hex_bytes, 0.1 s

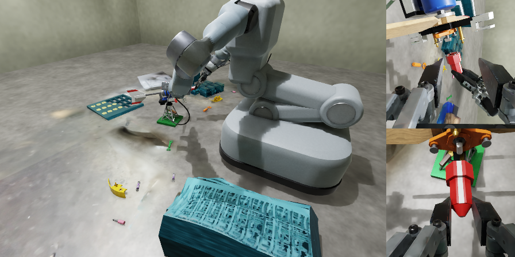R 20 499 1291, -57 82 1, 6 3 100, 22. L -64 445 1164, 1 35 94, 9 -93 35, 38. Camera 770, 0 54 84, 100 -1 0

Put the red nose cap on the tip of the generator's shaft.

81E802817800800800FFF8008048058008008009F7
